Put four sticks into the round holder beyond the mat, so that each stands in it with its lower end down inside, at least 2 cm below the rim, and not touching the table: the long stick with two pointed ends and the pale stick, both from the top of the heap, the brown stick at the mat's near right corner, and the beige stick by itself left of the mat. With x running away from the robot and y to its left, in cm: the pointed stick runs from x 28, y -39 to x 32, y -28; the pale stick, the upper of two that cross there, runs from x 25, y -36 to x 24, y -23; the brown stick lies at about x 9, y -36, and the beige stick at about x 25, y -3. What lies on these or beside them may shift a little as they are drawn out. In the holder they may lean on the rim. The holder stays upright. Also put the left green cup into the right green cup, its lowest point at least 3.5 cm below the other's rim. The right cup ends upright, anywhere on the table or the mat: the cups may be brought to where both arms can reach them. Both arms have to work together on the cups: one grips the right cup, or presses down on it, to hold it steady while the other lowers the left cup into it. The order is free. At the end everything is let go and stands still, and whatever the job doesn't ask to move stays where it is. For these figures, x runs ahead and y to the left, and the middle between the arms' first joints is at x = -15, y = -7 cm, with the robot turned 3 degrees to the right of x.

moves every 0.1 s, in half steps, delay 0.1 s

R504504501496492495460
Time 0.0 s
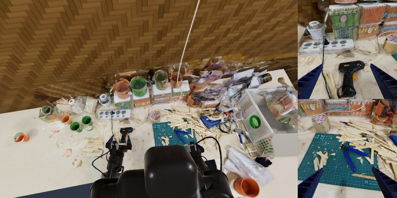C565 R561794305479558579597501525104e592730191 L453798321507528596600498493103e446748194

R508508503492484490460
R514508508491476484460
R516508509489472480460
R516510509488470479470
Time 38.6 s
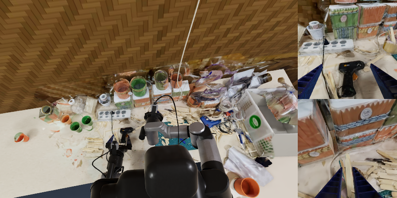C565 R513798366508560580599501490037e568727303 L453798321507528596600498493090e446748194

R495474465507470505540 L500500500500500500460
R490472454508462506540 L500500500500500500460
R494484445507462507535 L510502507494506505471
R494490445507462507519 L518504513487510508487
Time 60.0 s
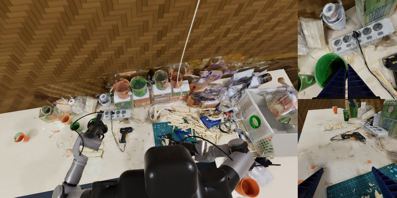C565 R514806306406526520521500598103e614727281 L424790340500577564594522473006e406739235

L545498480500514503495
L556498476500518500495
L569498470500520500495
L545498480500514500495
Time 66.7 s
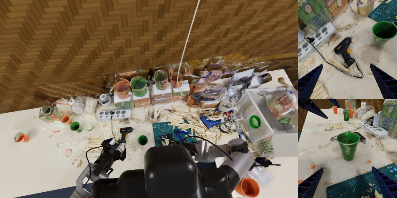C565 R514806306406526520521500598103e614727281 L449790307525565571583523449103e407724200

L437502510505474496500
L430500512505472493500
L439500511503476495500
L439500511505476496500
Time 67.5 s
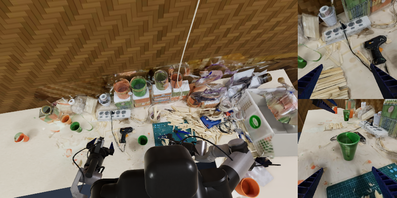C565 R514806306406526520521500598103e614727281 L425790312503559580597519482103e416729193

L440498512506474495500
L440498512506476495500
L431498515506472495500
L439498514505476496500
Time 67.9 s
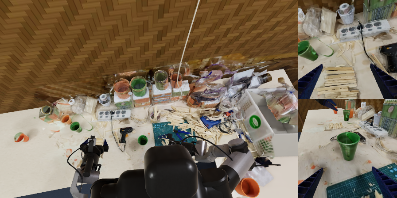C565 R514806306406526520521500598103e614727281 L412790314489556582599516502103e421734193

L439498514506476495500
L429498514506472495500
L439498511505476496500
L441500515506476495500
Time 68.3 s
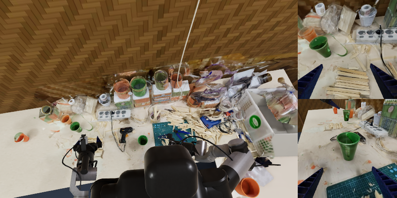C565 R514806306406526520521500598103e614727281 L400789316477554581597512520103e425740196

L433502516507470493500
L444502514506476495500
L450508519506478495500
L448512522505474493500
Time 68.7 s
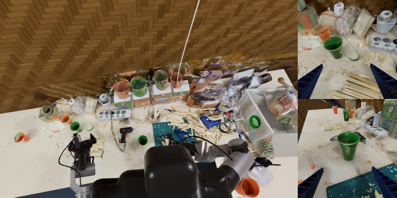C565 R514806306406526520521500598103e614727281 L388790319465551578593507537103e429746202

L454512524505476493500
L477504516504488498500
L484510513503490500500
L481512516502488497500
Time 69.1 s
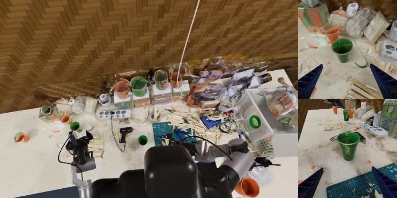C565 R514806306406526520521500598103e614727281 L382793322457551575588504548103e433752209

L483512517503488495500
L485508514502490497500
L489510512501492498500
L489506512503492500500
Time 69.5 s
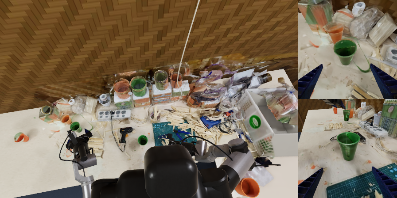C565 R514806306406526520521500598103e614727281 L379795325453551572584502554103e435755214

L489508509502492497500e494502513
L489506509502494497500e488498511
L491506509500496500500
L498504506
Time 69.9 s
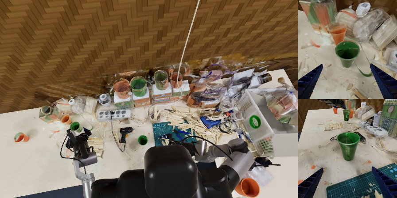C565 R514806306406526520521500598103e614727281 L377796327450550571582500558103e435756216

hold
hold
hold
R481504506 L485516521
R463508511 L472534544
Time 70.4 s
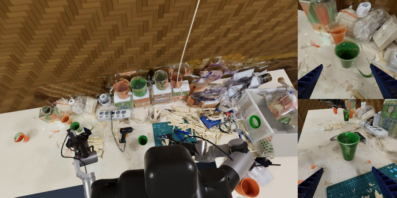C565 R513807306406526520521500598103e613728281 L376798328450551570581500558103e435756219

R460506511 L473532542
R453510516 L475530539
R441514518 L474532541
R439510518 L474530541
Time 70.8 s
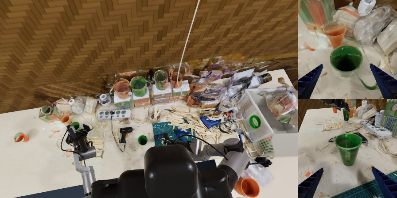C565 R502809308406526520521500598103e608732283 L371805337450550570581500558103e432757228

R465508515 L484520523
R472506512 L494506508
R470508511
R467504509
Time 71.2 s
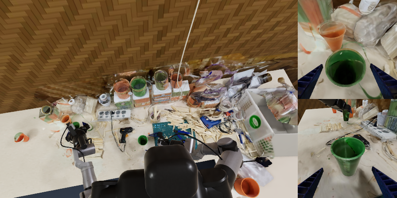C565 R495810310406526520521500598103e603736284 L369807340450551570581500558103e431757232

R476504510
R482504509
R484504509
R487504505
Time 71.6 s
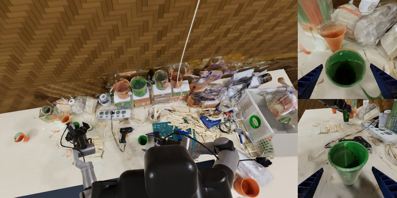C565 R491811312406526520521500598103e599738285 L369807340450550570581500558103e431757232

R487502505
R488502506
R488502506 Le490496498
R489502505 Le490496498
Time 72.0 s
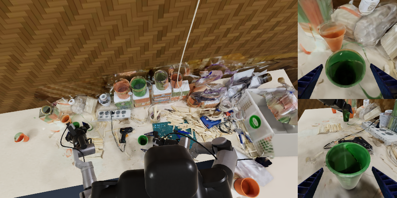C565 R489812312406526520521500598103e597739285 L369807341450550570581499558103e430756232

R493500503
hold
hold
hold
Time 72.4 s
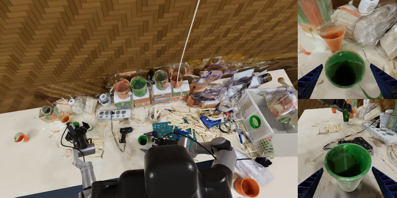C565 R488812312406526520521500598103e596739285 L369807340450550570581500558103e430756232

hold
hold
hold
hold
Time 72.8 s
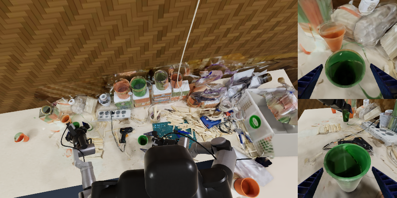C565 R488812313406526520521500598103e596739285 L369807340450550570581500558103e429756232

R499500502500500500460 L499500502500500500460
R500500503500500500460 L499500502500500500460
R500500503500500500460 L500500500500500500461
R500500500500500500474 L502498501500500500480
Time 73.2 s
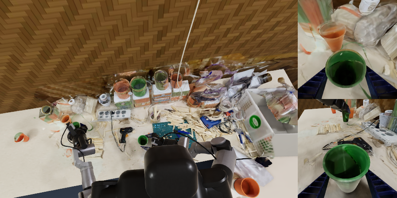C565 R488812313406526520521500598059e596739285 L369807340450550570581500558066e429756232

R501500498500500500486 L502498501500500500485
R501500498500500500490 L500500500500500500485
R500500497500500500490 L500500500500500500485
R500500497500500500490
hold
